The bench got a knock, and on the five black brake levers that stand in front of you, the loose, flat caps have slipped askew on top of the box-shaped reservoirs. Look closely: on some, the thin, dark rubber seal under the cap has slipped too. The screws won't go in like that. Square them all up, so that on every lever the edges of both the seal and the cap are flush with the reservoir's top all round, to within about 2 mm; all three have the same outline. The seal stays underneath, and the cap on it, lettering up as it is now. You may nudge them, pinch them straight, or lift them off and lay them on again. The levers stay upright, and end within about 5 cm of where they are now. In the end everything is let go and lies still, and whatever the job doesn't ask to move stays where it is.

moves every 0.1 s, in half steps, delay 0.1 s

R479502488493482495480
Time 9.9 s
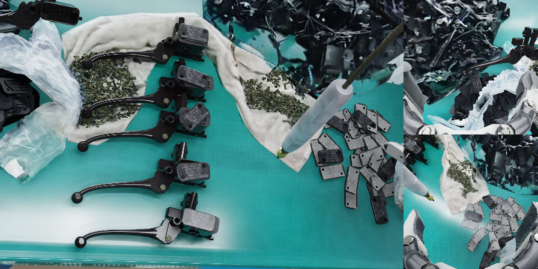C561 R648657328457555572585498552121e651644213 L470659351502559581600500498121e469649225

R457502478488464492480
R436508465483442483487
R420516455478428478500e615396536
R415522451481422470500e610384554
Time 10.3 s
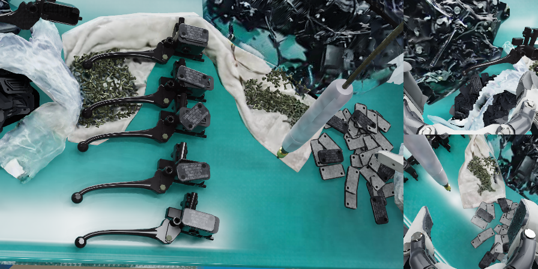C561 R635658322440565546560497580101e664631219 L470659351502559581600500498121e469649225

R415532447482420468500
R416534449486422468500
R415548440488416462500e550296641
R412554435492414461500
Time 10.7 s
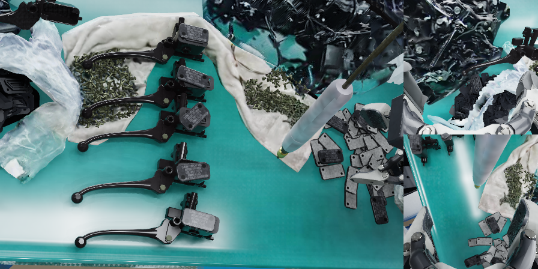C561 R618662314443582508508496600101e680599237 L470659351502559581600500498121e469649225

R415552440496416465500
R424546450505420468500
R425550455509420467500e415406646
R422554449512420470500e395422637
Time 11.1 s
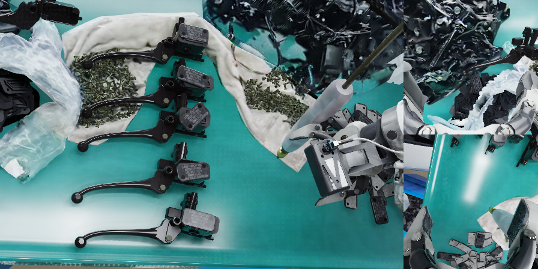C561 R601672304466593485452497588101e671578266 L470659351502559581600500498121e469649225

R429554454517418470500
R427558453521420476500
R425560455524420481500
R433552455520430486500e373490572
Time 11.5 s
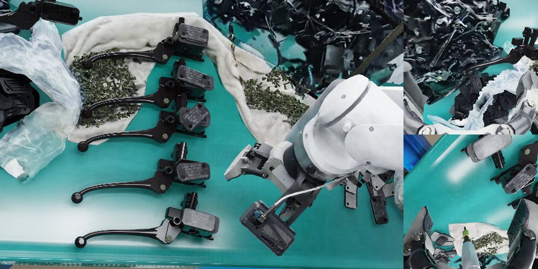C561 R587684297493599490412499547101e649570287 L470659351502559581600500498121e469649225

R441546462518440491500e379490555
R466532477515456493500
R475524481510470495500
R487512489505486498500
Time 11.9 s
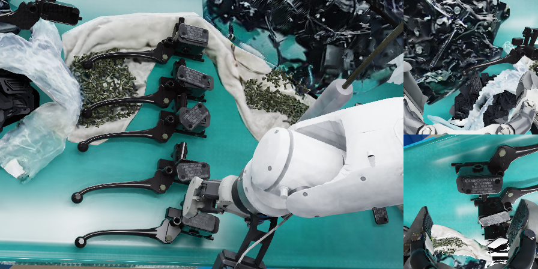C561 R578691292500600500401500517101e632569296 L470659351502559581600500498121e469649225

R494504494e484494503
Re492492499
hold
hold
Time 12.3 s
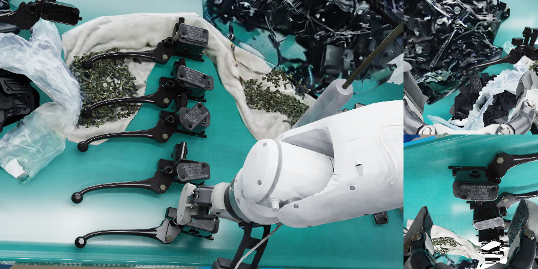C561 R577691291500600500401500515101e628570297 L470659351502559581600500498121e469649225

hold
R499518497
R498536495499502502500
R500546494
R502546494
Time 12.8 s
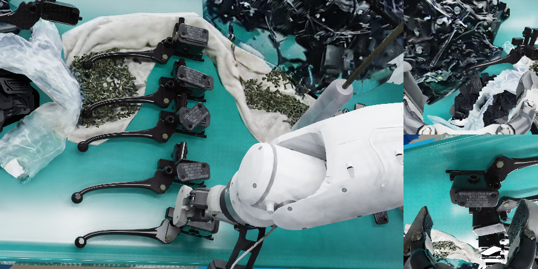C561 R576696291499600500401499516101e627573298 L470659351502559581600500498121e469649225

R501534496501500498492e472514507
R501524498501500498492e473504505
R502512501501500498478
R502504501500500500482
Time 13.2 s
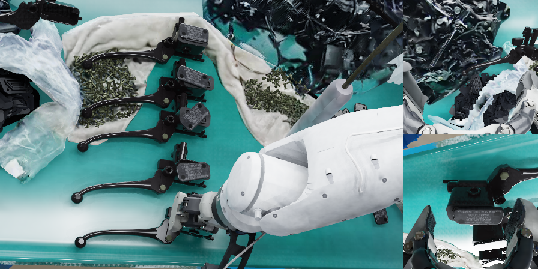C561 R576702291500600500401500516088e623576299 L470659351502559581600500498121e469649225

R502500501500500500483
R502500501500500500492e487488500
R500498500500500500489e485486501
R502498501500500500493
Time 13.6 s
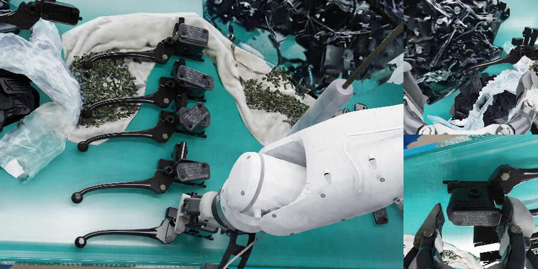C561 R576701291499600500401499516069e622575299 L470659351502559581600500498121e469649225

R500498500500500500490
R501500498500500500493
R501500498500500500495
Re492494499
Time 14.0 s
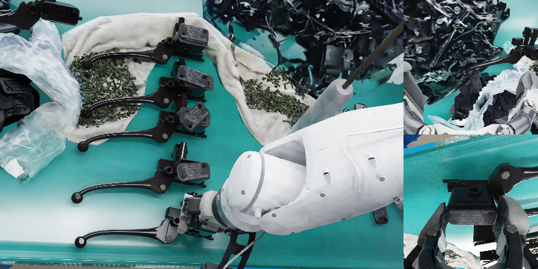C561 R576701291499600500401499516061e621574299 L470659351502559581600500498121e469649225

R501500498500500500522e489492500
R501500498500498500522
R501500498500530500515
R500498500500560500500
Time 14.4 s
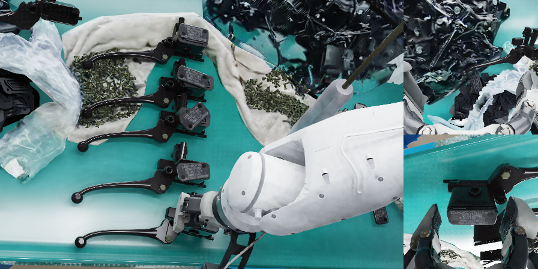C561 R577701291500600501403500525082e621575299 L470659351502559581600500498121e469649225

R499500497500586500500
R496500499500600500500
R499500497499604502500
R499500497499604502500
